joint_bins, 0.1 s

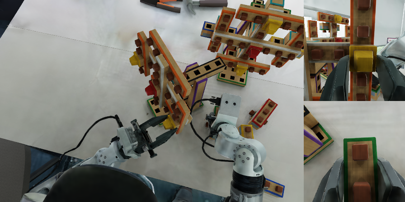R joints -33 -30 -3 -10 82 75 -56, 343 -176 49, 63 0 -77, -1 -100 0, 32. L joints -9 28 -39 -30 -21 -9 -2, 242 -37 189, 59 -72 35, -77 -63 0, 31. Camera 90 -33 687, 37 9 -92, 24 -97 0

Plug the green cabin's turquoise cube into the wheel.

125 129 121 126 141 133 112 0 128 128 128 128 128 128 128 0
